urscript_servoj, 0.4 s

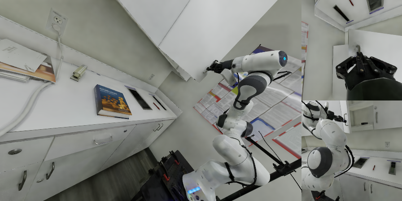R joints -84 80 152 -131 -113 66 61, 467 -128 592, 76 -53 -38, 57 82 0, 9. Camera 241 692 357, 46 -84 -29, -60 -53 60
servoj([-1.4612, 1.3999, 2.6490, -2.2879, -1.9639, 1.1435, 1.0707])
rq_move(228)

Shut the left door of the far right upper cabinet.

servoj([-1.4886, 1.5393, 2.4936, -2.0981, -2.0495, 1.5211, 0.7566])
rq_move(255)
